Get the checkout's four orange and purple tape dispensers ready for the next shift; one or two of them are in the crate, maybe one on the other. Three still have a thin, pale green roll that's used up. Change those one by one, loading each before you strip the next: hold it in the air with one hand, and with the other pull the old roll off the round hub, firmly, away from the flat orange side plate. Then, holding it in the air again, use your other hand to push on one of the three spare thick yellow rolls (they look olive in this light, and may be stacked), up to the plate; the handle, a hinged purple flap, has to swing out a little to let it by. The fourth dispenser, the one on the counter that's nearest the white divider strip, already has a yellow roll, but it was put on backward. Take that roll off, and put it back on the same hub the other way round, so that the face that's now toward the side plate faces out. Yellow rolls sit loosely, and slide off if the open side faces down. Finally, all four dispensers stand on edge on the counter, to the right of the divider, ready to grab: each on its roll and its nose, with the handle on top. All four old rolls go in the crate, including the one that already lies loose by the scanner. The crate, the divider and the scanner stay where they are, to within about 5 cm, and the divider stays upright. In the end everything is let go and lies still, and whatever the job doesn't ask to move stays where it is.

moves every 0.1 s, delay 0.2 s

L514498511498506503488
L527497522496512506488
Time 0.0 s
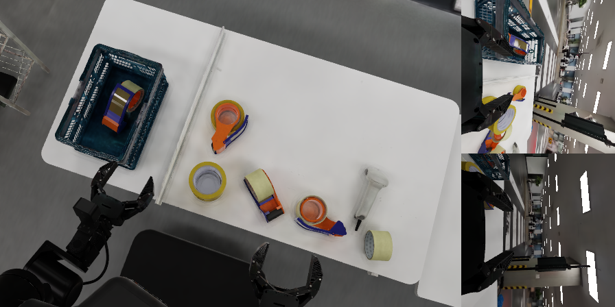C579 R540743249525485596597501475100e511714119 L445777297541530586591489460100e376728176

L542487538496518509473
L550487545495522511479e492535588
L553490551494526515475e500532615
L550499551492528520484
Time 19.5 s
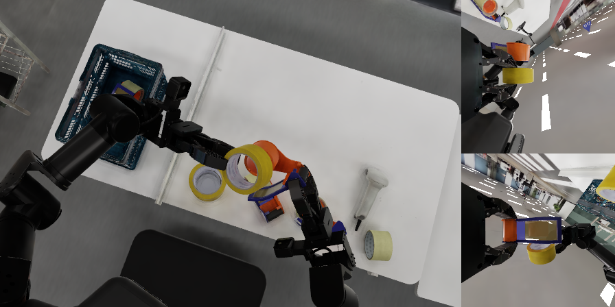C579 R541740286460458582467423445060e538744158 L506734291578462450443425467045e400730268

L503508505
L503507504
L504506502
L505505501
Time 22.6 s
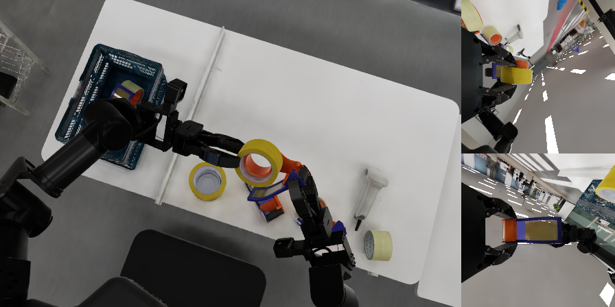C579 R541740286460458582467423445060e538744158 L513743295592485464466424445053e394732264

L504509507
L503509506
L502506503
L501504501
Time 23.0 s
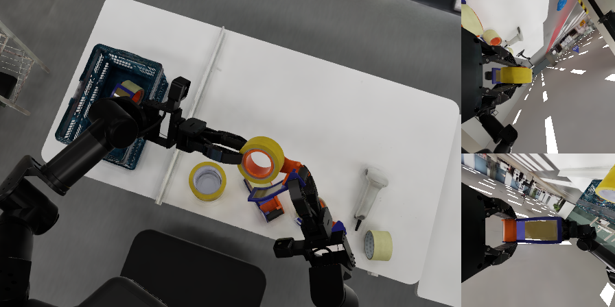C579 R541740286460458582467423445060e538744158 L515746297592485464466424445054e397732265

L500502501
L500502501
L500502501
L500503501
L500502501
L500502500
hold
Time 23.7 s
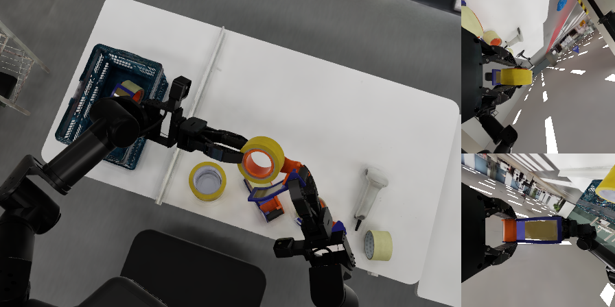C579 R541740286460458582467423445060e538744158 L515746297592485464466424445054e398732265

hold
L495500500501500500514
L490497499501500500514
L475499506500500500514
L464501512499500500507
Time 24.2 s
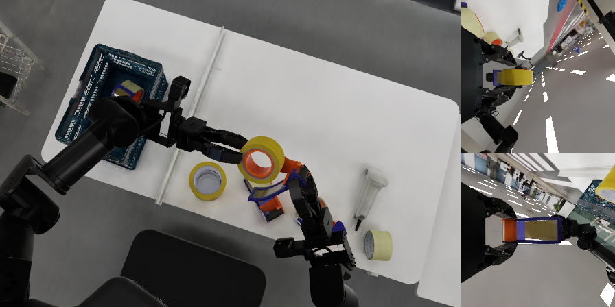C579 R541740286460458582467423445060e538744158 L513747297592486464467424444064e395731265

R505515511495503515490e500502504 L451511520502495510505
R511530522490505529490e492506511 L445518522504492519500
R509544528485505534490 L440517523506490524500
R510543530485506536490 L441518521507489527500
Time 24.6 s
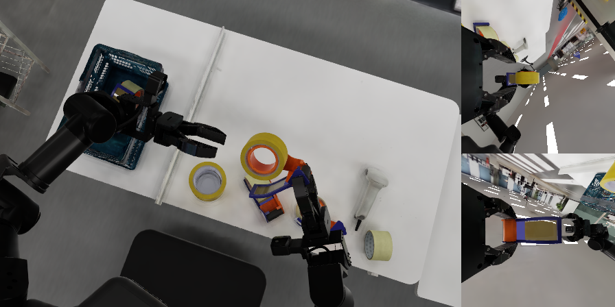C579 R545747292477457587487412454060e535746161 L491753306596506472487422439071e380725264

R511542531486506537490 L440519521507488529500
R511542531487506538490e489506519 L441519520507488529500
R511542531487507537490e494504517 L441518520507489529500e475479491
R507545531485505536490 L441519520507489529500e482483493
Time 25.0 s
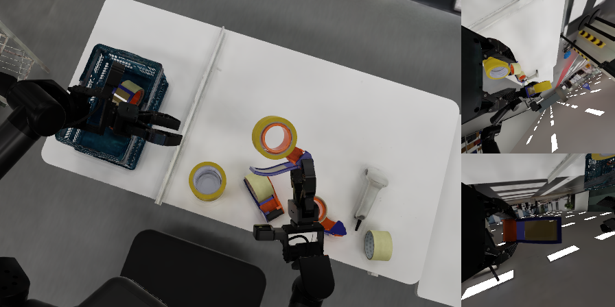C579 R551762303505468595528410468060e527749169 L469762315589544489526430434071e366716261

R506542530486505537490 L441517522507488528500
R510538530488506537490 L440519522507488529500
R512538530488507536490e495502523 L441519521507489529500
R511538532487506536490e506501524 L442518521507489528500
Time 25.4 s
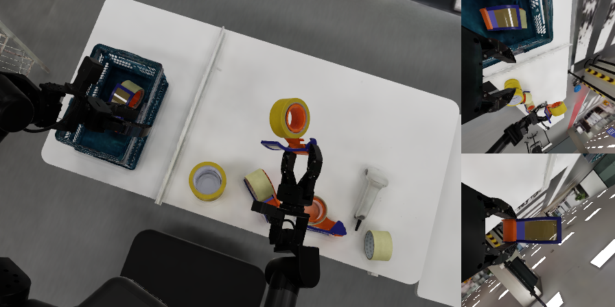C579 R557784315526500597575437480060e522750178 L440774326557581512568462437071e359709260

R506537533487504536490 L445517521506489526500
R507532534488505535490 L449517519505489525500
R508536532489506533490 L470511511503493516500e502494507
R508541530490505530490 L488505504501497507500e498489505
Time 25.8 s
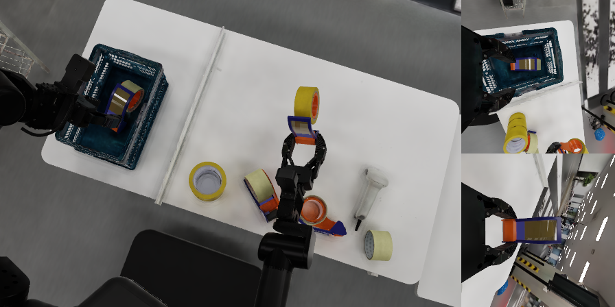C579 R562802327526534591596481480060e524750191 L418781334520594526585497447071e359707262

R505540519494502517490 L493501503501499503500
R502537509498500504490
R499530502e516493518
R498521501e516494514 L502499499
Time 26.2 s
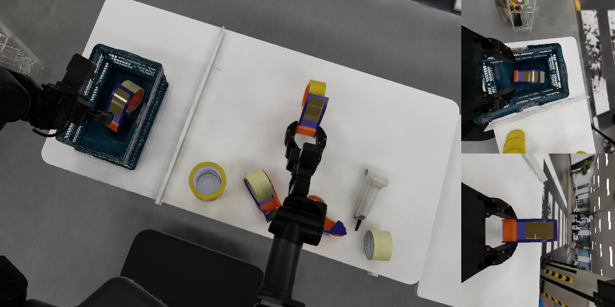C579 R563818333521545587597501476060e528747204 L415782336515595528586501449071e359705263

R502506503 L502499499e497491502
R503504500 Le496490502
R502504498
R502504498e508499500
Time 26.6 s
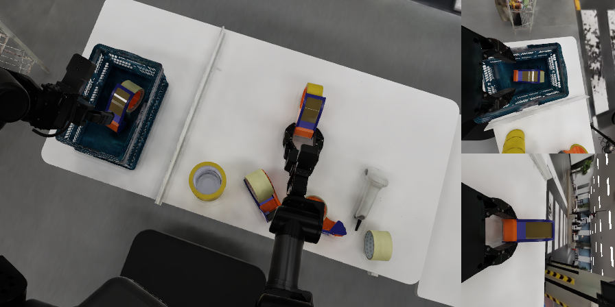C579 R563821334520544587597501477060e532746207 L415782336515595528586501449071e359704263

R501503497e507499499
R501504497
R500503497
R500503497
